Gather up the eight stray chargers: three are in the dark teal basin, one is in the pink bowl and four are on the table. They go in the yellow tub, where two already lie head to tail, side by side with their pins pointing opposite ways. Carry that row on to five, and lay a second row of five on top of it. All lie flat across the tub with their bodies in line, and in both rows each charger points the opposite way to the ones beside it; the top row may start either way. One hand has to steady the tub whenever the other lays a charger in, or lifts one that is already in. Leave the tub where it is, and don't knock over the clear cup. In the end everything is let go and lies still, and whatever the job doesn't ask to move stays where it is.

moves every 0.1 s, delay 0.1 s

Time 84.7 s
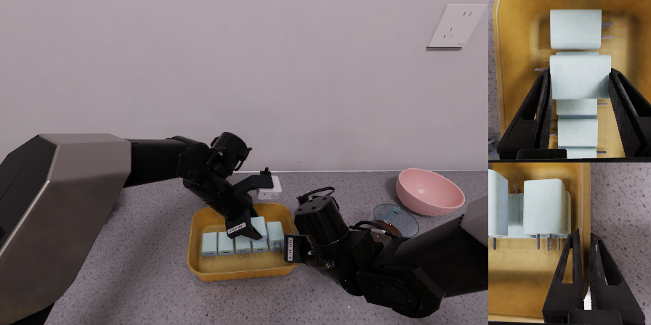C540 R528608314483573567598516507007 L508605319554584505509500400047

L501498500
L501498500
hold
hold
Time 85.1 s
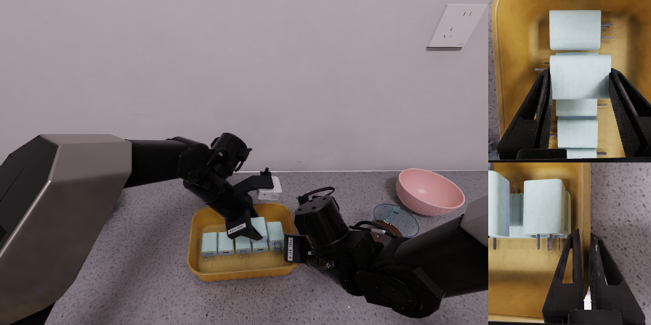C540 R528608314483573567598516507007 L509605319555583505509500400047

hold
L501501501
L501503502
L501506502
L500509501
L500508500
L500508500
L500508500
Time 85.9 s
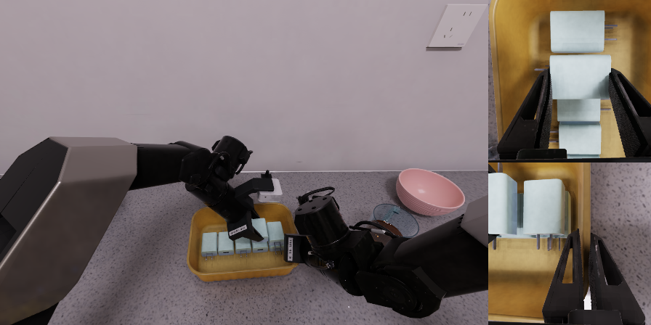C540 R528608314484573567598516507007 L509607319555583505509501400047

L500507500
L500507500
L501507500
L501507500
